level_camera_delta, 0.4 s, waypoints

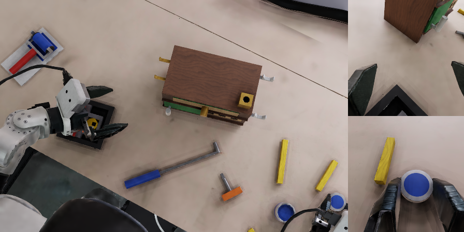R 322 818 -17, 40 50 77, 88 0 -47, 35. L -118 779 169, 88 39 28, 40 -27 -87, 82. Camera 832, 0 98 19, 100 0 0

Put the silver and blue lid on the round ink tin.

R495472497500499500465
